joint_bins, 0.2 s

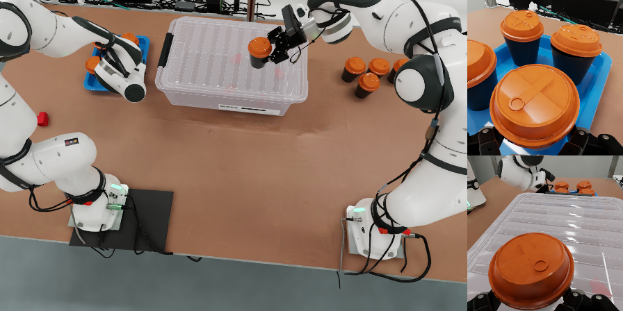R joints 23 30 3 -98 67 122 -116, 561 -52 227, -15 80 -57, 98 19 0, 72. L joints 27 26 -35 -142 129 126 -153, 552 547 55, 69 45 -57, 55 -84 0, 73. Camera -202 -2 1038, 37 2 -93, 9 -100 1

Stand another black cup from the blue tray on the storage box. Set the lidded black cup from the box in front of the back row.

128 126 128 128 127 127 129 94 134 124 122 127 126 131 132 95
